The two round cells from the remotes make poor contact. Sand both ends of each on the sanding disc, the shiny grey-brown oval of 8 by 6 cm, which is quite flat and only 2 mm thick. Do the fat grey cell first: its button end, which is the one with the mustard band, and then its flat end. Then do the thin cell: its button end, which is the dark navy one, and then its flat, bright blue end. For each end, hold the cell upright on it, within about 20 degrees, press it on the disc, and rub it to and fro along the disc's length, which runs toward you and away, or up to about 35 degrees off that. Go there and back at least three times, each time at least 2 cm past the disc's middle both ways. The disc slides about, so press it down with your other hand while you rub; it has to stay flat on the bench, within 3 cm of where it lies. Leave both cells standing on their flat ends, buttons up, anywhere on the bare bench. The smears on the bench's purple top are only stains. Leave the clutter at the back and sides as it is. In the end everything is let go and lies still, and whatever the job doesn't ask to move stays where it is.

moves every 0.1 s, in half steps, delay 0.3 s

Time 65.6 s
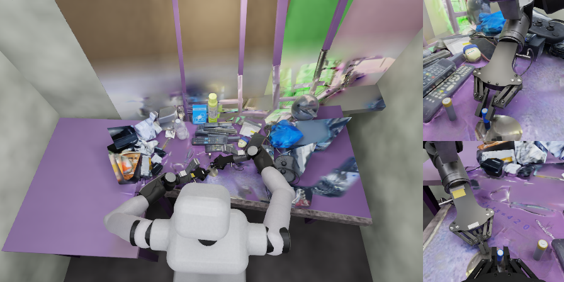C561 R496827395410544492496510599009e574760332 L494834388577548542548499412000e395771304

R509510479e525494494 L496504499
R510512470e537492488 L496504499
R514514465 L497504498
R512510464 L497504498
R512510461 L496504499
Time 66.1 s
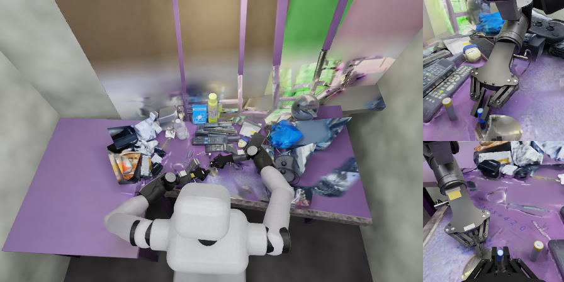C561 R496827395410543494498509600009e574760332 L494834388577548542548500412000e395771304

R513514463 L496504499
R512514464 L497504498
R512514461 L497506498
R512514461 L496506499
R511512466 L496504499
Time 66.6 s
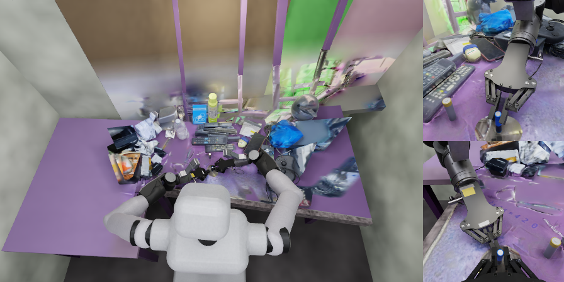C561 R497827389410543494497508600009e583759328 L494834388577548542548500412000e395771304

R511512468 L497504498
R509510484 L497504498
R507508498 L496504499
R502508511 L496504499
R500508523 L498504499
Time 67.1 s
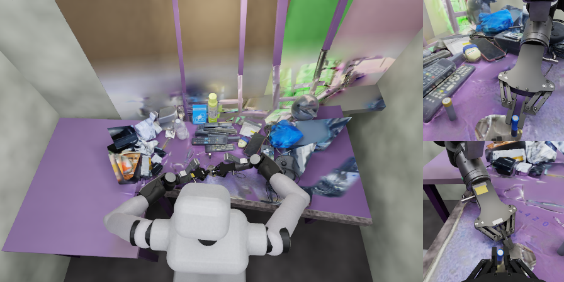C561 R498827383410543494497509600009e588758325 L494834388577548542548500412000e395771304

R500506530 L498504499
R500502533 L496504499
R500502533 L498504499
R499504532 L498504499
R497504530 L497504500
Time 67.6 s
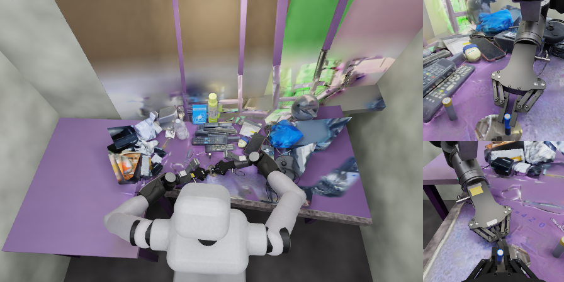C561 R498827386410543492496510599009e584759328 L494834388577548542548500412000e394771304

R497502530 L498504499
R497506530 L498504499
R498510526 L498504499
R499510522 L498504499
R502510507 L498504499
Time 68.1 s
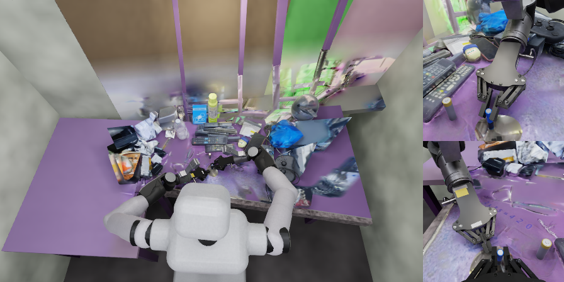C561 R496827394410544492496510599009e576759332 L494834388577548542548500412000e394771304

R506512495 L498504499
R510510480 L497502500
R513510467
R513512463e541492486
R512512464e537490488
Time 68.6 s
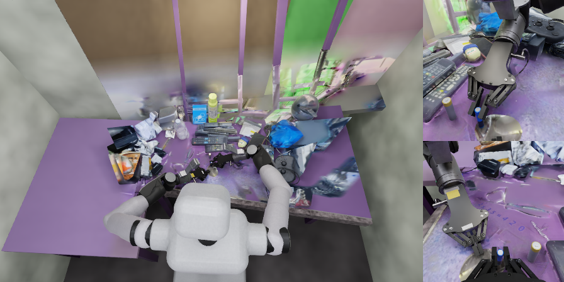C561 R495827397410543493497509600009e572759334 L494834388577549542548500412000e394771304

R513512463 L498500499
R513512463
R513514463
R512514464
R512514464
